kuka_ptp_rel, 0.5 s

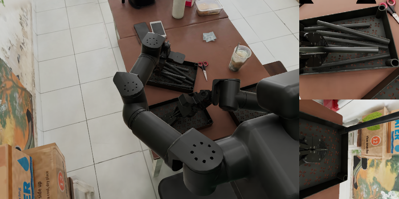R joints -30 -18 62 -107 -10 46 37, 314 202 21, -3 76 -65, 100 5 1, 0. L joints -77 28 -86 -63 -16 -1 -69, 595 130 52, 21 -8 -97, -76 62 -21, 15. Camera -78 385 987, 48 -14 -86, -29 -96 0

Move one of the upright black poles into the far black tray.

L: PTP_REL {A1 0.49, A2 0.00, A3 -0.03, A4 0.58, A5 0.09, A6 -0.55, A7 0.75}
L: GRIP(29.8)
